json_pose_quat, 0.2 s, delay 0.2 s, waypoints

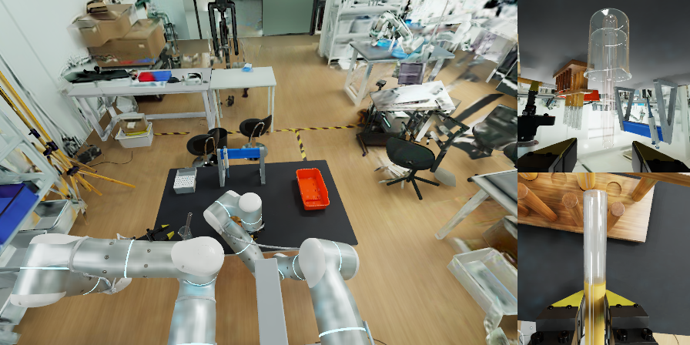R 524 23 55, 7 1 -100, 11 -99 0, 18. L 553 445 160, 57 -81 -14, 82 57 0, 44. Camera -112 23 1243, 69 -5 -72, -8 -100 -1
{"right": {"position": [0.524, 0.023, 0.055], "rotation": [0.002, -0.998, -0.057, -0.034], "gripper": 0.018}, "left": {"position": [0.553, 0.445, 0.160], "rotation": [0.582, 0.350, 0.669, -0.303], "gripper": 0.044}}

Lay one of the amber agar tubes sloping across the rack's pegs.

{"right": {"position": [0.532, 0.024, 0.025], "gripper": 0.000}, "left": {"position": [0.553, 0.445, 0.159], "rotation": [0.583, 0.350, 0.668, -0.304], "gripper": 0.045}}
